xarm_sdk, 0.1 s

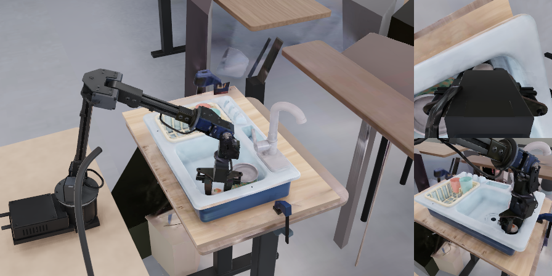R 297 -137 67, -12 3 -99, -89 43 12, 28. Camera -61 -873 824, 33 73 -60, 91 -42 -1
arm.set_servo_cartesian([297.0, -136.9, 67.2, 173.0, -1.4, -115.7])
arm.set_gripper_position(479)

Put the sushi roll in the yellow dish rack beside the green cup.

arm.set_servo_cartesian([295.8, -134.6, 73.6, 172.4, -1.6, -114.2])
arm.set_gripper_position(373)
